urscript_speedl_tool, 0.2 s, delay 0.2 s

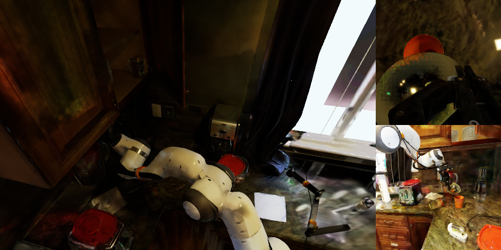R -188 903 726, 41 89 22, 32 9 -94, 8. Camera 1062, 0 62 79, 100 0 0

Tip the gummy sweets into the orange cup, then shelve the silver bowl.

speedl(in_tool([0.000, 0.000, -0.003, 0.00, 0.00, 0.00]), a=5)
rq_move(255)
